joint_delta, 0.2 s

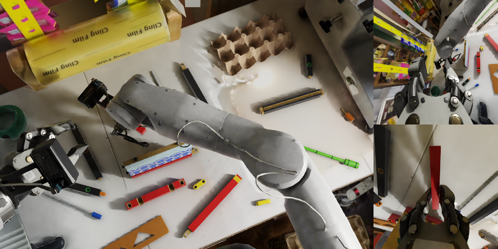R joints 12 -91 -15 -45 13 13 68, 574 16 34, 22 13 -97, 54 -84 1, 19. L joints 91 46 -111 -106 9 -34 15, 451 107 395, 45 -80 -40, -79 -14 -60, 37. Camera 200 2 1063, 28 -12 -95, -39 -92 0

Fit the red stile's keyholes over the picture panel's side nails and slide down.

R553600502334480529469484 L500500500500500500500501
